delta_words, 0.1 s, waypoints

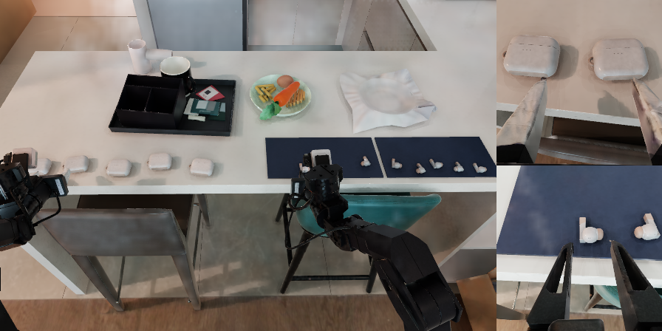R 160 711 535, -8 42 90, 100 1 9, 33. L -486 702 525, -13 43 89, 99 0 14, 69. Camera 749, 1 79 62, 100 -1 0

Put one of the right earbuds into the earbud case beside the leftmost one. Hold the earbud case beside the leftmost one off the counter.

R left 2 down 2 away 2 tipaway 0 open 1 L right 28 down 3 away 1 tipnear 1 ccw 2 open 1
